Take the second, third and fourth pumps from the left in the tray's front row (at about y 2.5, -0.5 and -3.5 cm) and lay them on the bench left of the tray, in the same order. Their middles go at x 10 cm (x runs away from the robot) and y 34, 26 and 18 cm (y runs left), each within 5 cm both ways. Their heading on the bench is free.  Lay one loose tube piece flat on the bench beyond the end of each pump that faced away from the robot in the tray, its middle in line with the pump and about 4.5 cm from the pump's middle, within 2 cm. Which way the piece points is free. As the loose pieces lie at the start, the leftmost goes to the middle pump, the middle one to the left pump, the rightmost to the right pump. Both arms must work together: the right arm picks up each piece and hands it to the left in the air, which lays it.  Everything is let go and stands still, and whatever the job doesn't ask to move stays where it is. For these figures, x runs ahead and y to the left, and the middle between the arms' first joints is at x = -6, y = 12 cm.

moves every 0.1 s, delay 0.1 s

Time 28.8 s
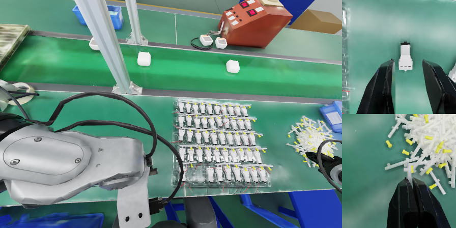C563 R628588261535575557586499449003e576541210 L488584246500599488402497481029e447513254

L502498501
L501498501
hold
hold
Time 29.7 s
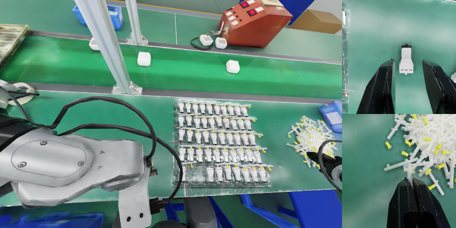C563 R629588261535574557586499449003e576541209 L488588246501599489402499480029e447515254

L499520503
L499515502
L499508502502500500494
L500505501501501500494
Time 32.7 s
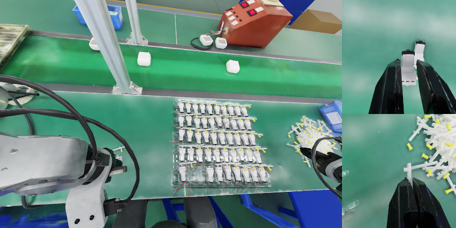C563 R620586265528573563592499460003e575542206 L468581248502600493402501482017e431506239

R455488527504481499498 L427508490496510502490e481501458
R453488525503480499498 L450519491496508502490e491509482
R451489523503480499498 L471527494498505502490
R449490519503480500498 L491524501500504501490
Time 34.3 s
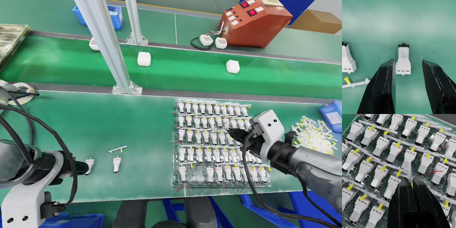C563 R547576275461570560583498556003e573543205 L447583247503599487401501486029e426505230

R448502487498481498498 L545478517479469482500
R448503487497480498498 L550483522477464480500
R449503487497480498498 L550483525477462480500
R449505485497479498498 L550482528478463479500e512517520
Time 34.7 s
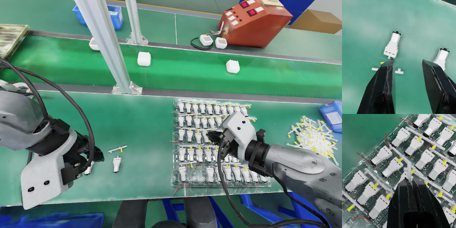C563 R531576272451572550570498572003e573544211 L460578252526591468411510455029e430506238

R449505485498477498498 L550480530479463480500e509518514
R450506485498476499498 L551478532479463479500
R453507486498475499498 L551477535480463480500
R460509487498478499498 L549484531481465481500
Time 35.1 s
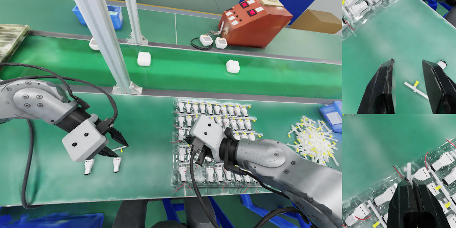C563 R511577267439573531544498590003e570546223 L478573261563568464446506416029e434513244

R466508489499481499498 L548489528482468483500
R475506492499486500498 L536500518489479489493
R482503495500489500498 L525507510496489494493
R490502498500494500498 L513505506501496498500
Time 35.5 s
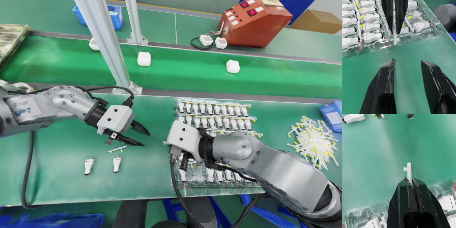C563 R502579264435574518526499597003e567546230 L491575265580553473470496405023e437517247

R494500500 L506499507502498499500
R496499501 L502496507
R497498502 L502495506
R497498502 L502495506
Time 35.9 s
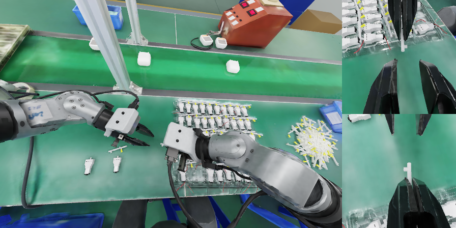C563 R502580263435574516524500597003e567546231 L492576266580554474471496404023e438519248

R497498502 L502495506
R498499502 L502496505
L502497503
L501498502
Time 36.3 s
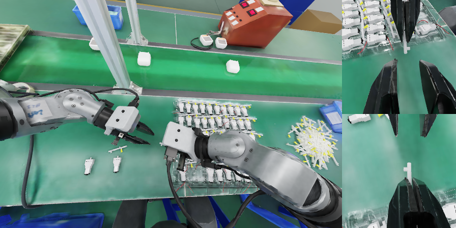C563 R501579263435574517524499597003e566546231 L492575267581554475472498404023e438518248

hold
hold
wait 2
L505505498
L510510497
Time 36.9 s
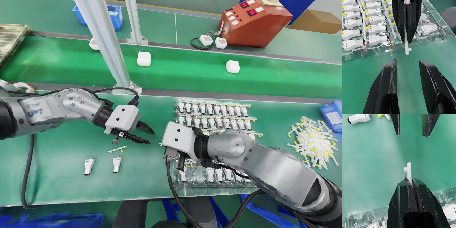C563 R501579264435574517524499597003e566546231 L493575267581553475472498404023e439519248

L513515496
L514517495
L512515495
L510512496
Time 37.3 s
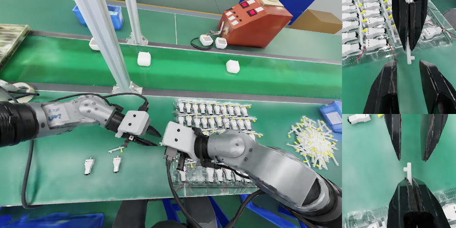C563 R501579264435574517524499597003e566546231 L499579266581552475472498404023e441522250

L505507497500501501491
L501505498500501501491
L499503498500501501481
L499502498500501500485
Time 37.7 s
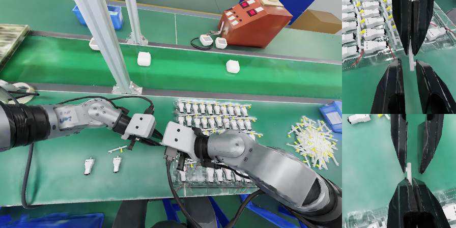C563 R501579264435574518524498597003e566546231 L500581265581553474471498404005e442523250

R499499498 L499502499
R499499498 L499502499
L499502499
hold
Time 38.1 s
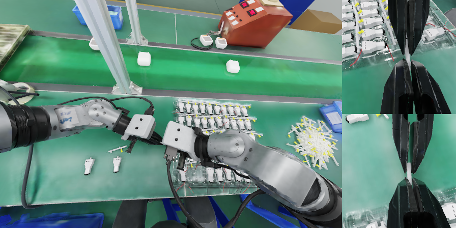C563 R501579264435574517524498597003e566546231 L500581265581552475471498404004e442523250

hold
hold
hold
R499500499500500501516
R499500500500500501516
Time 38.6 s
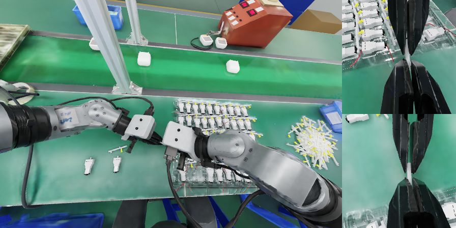C563 R501579264435574517524499597007e566546231 L500581265581553474470499404004e442523250

R500500500500500500511
R503502502 L501498499
R503502502 L501498499
R502501502
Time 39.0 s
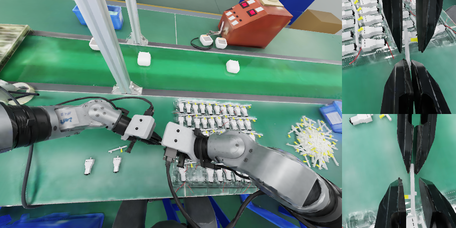C563 R501579263434573516523499597017e567546231 L500582265581553475471499404004e442523250

R501501502
R507494500 L494495502
R513487498 L487492504
R531484501501508501500 L470493502501495501497
R547485505502516503500 L457496500501490503497
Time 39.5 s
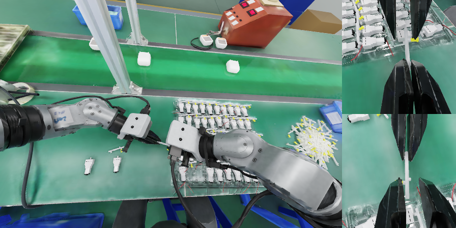C563 R504577264436574518525498597017e569544229 L497580266581553476472498404004e440522248

R562489515504526504500 L443501494500486504497
R567490524507531505500 L438504489500486505497
R572492529509534505500 L433506488500484505497
R577494530509535504500 L433507488500484505497e479500465
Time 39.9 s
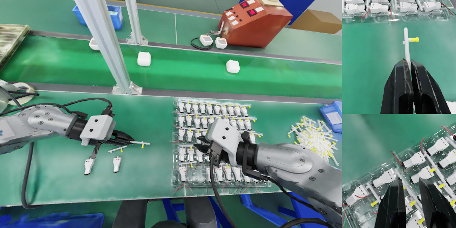C563 R526576267442572538554499584017e576541213 L475580265581557492492498400004e430519239

R578494530509535503500 L431508489500483506497e483504468
R580495529508536503500 L431504495502483506497
R581497524506537503500 L435506498503484505497
R583500519505538503500 L437510498503484505497
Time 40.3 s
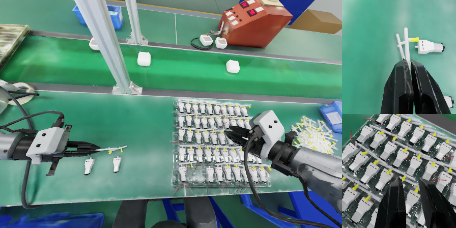C563 R553575277462565566585496553017e574541202 L451583260578563507513496401004e425520229

R584502510504541502507 L458516501503489504497
R584503503503543501507 L478519505503494503497
R580504491501545501512 L489517504502498503497
R577506483500546500509 L490513501501498503497
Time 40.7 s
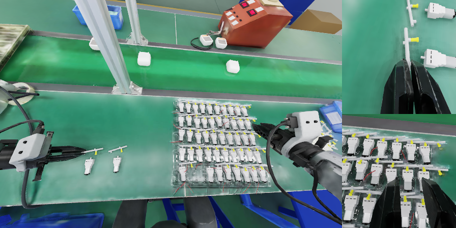C563 R584576281503560580600497499028e570546202 L440590259575564516523497403004e426530226

R571508473498546500515 L491506500501498503497
R567508466497546499512 L493503499
R561509458496545499519 L494502498500500502514
R558510453495545499514 L494502497499500502510
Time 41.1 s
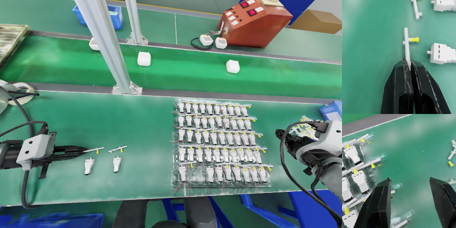C563 R605578274540561568588497452045e565550204 L439592260575564518524499403005e428534226

R556510450495545499520 L494502497499499502506
R555510448494546499514 L495502496
R552513449494543498517 L496502496
R548516452494539499511 L497502496
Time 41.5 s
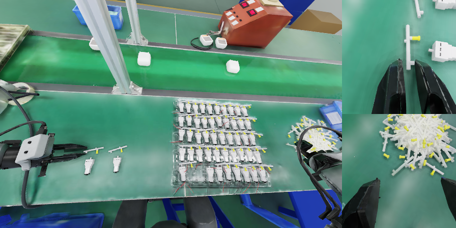C563 R623582259568564535550494414070e561554211 L439592260574564518525499403013e428534226

R533520467495524498506 L498501497
R521520482496512498500 L498501499
R510513493497503498500
R506503499
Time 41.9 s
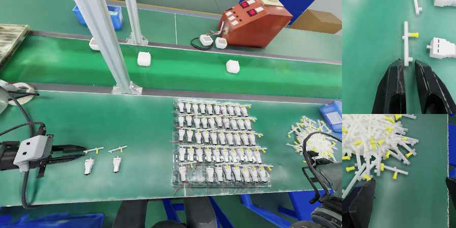C563 R634591249575566511522490403078e562553218 L438592260573566518525499403013e428534226

R504496500499499497500
R504494501499498497500
R504494501499498497500
R503495501498498498500
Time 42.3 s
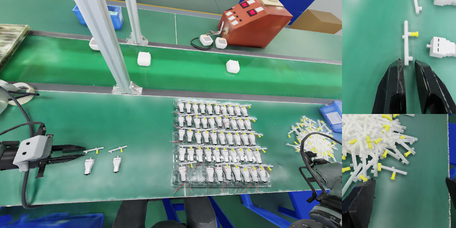C563 R634591249575565511522490403078e562553218 L438592260573566518525499403013e428534226

R503495500
R502497500
hold
hold
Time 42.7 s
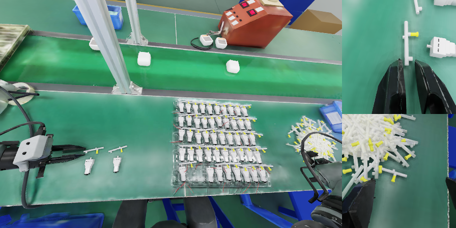C563 R634590249576564511524489403078e563552218 L438592260573565518525499403013e428534226

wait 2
R507504501 L500495499
R514508501 L499490499
R521515503 L498479497
R523520503 L495470498501502501500
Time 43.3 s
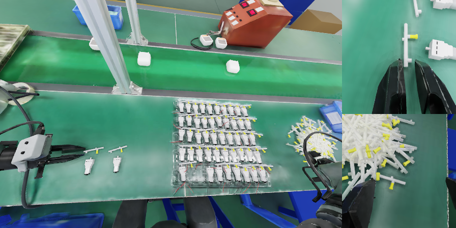C563 R638590249576564511524488404078e566550220 L438590260573565518526498403013e427530226

R515523500 L515472493503511504500
R504525496 L535480488504518507500
R495522496 L551493480504526509500
R493517496 L557503476504528511500
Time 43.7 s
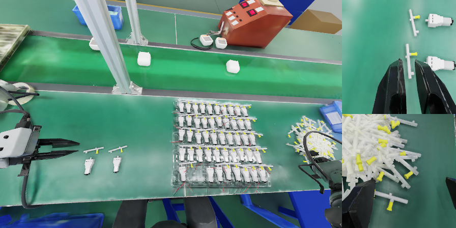C563 R644597250576564511523489403078e573542227 L445580260570570513511507401013e423516225

R494510498 L558505479505529512500
R496506499 L557502483507528512500
R484508500499501504500 L558501485508528512500
R472510501499501507500 L558499488509528512500e505503516
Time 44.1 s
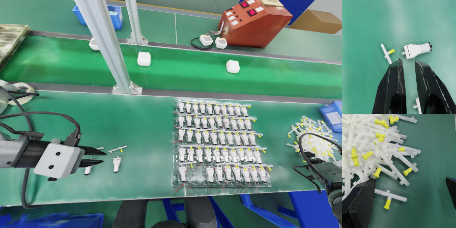C563 R644597249578562511523488403078e572542227 L462581254561579497482510402013e424510226

R459505505500500510500 L558498489510528511500e510507526
R444511505498499516500 L558496492511528511500
R446506506498498515500 L557494495512528511500
R449504505499499514500 L556495493511527511500
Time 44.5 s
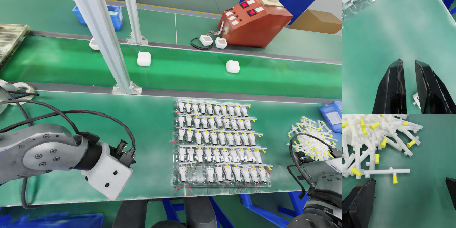C563 R632598249573568509522488403078e563552220 L483582250546587485449513415013e430512237

R461505503499499511500 L554495493511525510500
R471505502499499509500 L553495494510524510500e562511542
R483498501499499506500 L553495494510524510500e569509532
R489491500500499504500 L555494497510524510500
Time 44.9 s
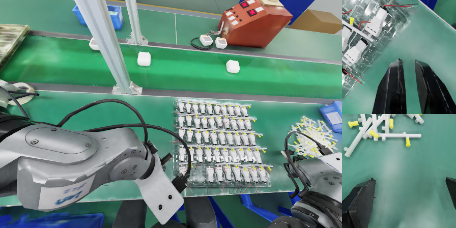C563 R620597250565576508525489404078e557555217 L505583245525595481419509442013e453516255

R492484502501490503485 L556493499511524510500
R495478504503481503485 L556494500511524509500
R493481507503469504469 L556495499509525507500
R491484512505462504476 L555497499508526506500
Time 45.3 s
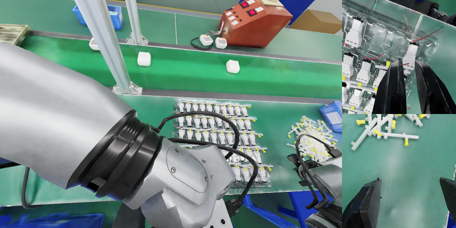C563 R620590249561577520542490410053e560553211 L524583242505599487404501471013e479517257

R489490512504463505471 L546499500505524503508
R488492512505466505482 L537501500504522500508
R491496510505476504485 L524501502502516499508
R494501505504485504493 L518501501501513499500
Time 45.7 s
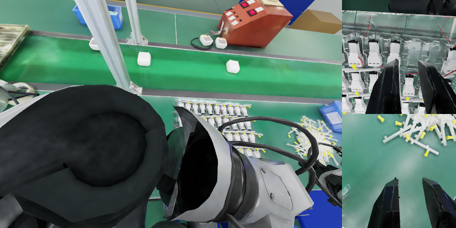C563 R617587252544578545576494435022e568547201 L538585240499600490400498496022e494518251

R497502503503493503500 L510499502501508499500
L506497501501505499500
R503500498 L502497500500503499500
R504499497 L502497499500503499500
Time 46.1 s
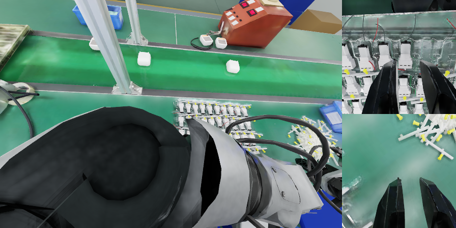C563 R615587254538578550581498441019e569545199 L540585241498600491400498501024e496519249

R504499497 L503496498500503498500
R503499498 L503496499
R502499498 L502496499
L502498500
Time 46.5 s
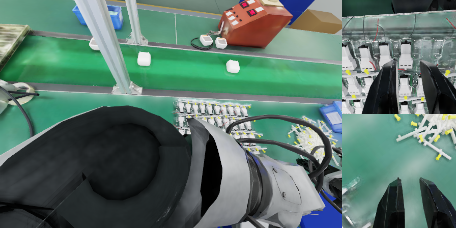C563 R616587253539577550580498440019e569545199 L540585240499600491400499503024e496519250

hold
hold
hold
hold
